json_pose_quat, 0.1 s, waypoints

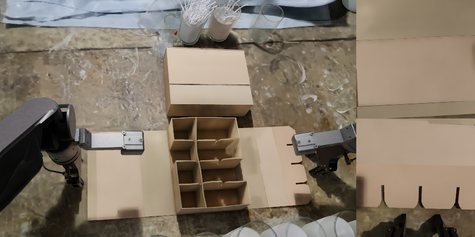R 400 -344 15, 1 10 -99, 100 -4 0, 43. L 426 235 14, 1 -11 -99, -100 4 -1, 46. Camera 163 192 859, 40 -21 -89, -14 -97 17
{"right": {"position": [0.400, -0.344, 0.015], "rotation": [0.034, -0.720, -0.692, -0.039], "gripper": 0.043}, "left": {"position": [0.426, 0.235, 0.014], "rotation": [0.037, 0.692, -0.719, 0.043], "gripper": 0.046}}

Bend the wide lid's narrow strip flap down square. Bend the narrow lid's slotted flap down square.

{"right": {"position": [0.398, -0.343, 0.013], "rotation": [0.039, -0.722, -0.690, -0.040]}, "left": {"position": [0.423, 0.236, 0.010], "rotation": [0.040, 0.690, -0.721, 0.042], "gripper": 0.044}}
